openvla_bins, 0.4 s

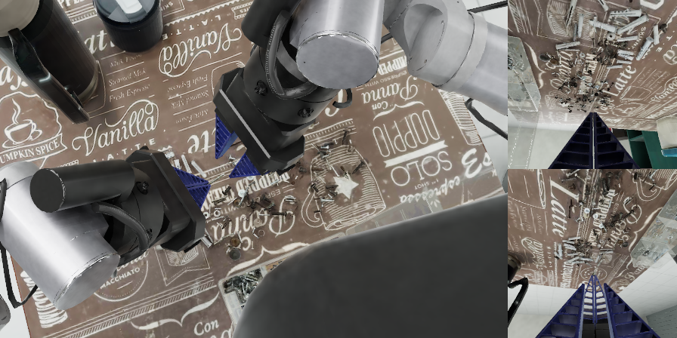R -30 -8 766, -33 41 85, 58 80 -16, 27. L -64 22 796, 37 -8 92, -56 -82 15, 4. Camera 896, 0 -19 -98

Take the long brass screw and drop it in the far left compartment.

124 132 130 128 128 128 64 128 127 127 128 130 124 0
